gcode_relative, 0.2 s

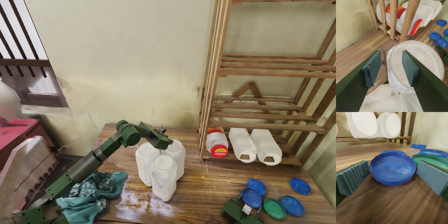R 528 -386 21, 73 -66 -18, -67 -74 -1, 86. L 726 3 241, 46 -59 -67, -79 -62 1, 37. Base. Camera 133 1 806, 83 0 -56, 0 -100 -1

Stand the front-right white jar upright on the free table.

T1 G91 G1 X0.0 Y0.0 Z0.0 A0.0 B0.0 C0.0 S84.7
T2 G91 G1 X0.0 Y0.0 Z0.0 A0.0 B0.0 C0.0 S31.2
